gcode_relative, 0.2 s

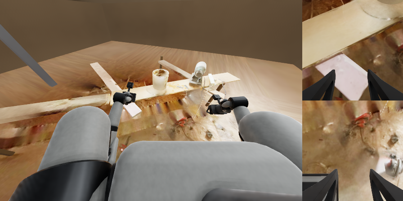R 471 -416 135, 45 0 -89, -1 -100 0, 46. L 584 218 186, 75 -10 -66, -19 -98 -7, 46. Base. Camera 63 58 679, 69 0 -72, 0 -100 0

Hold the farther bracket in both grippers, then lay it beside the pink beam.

T1 G91 G1 X0.0 Y0.0 Z0.0 A0.0 B0.0 C0.0 S46.3
T2 G91 G1 X0.0 Y0.0 Z0.0 A0.0 B0.0 C0.0 S45.8
M100 (base) 9.2 -2.3 0.3
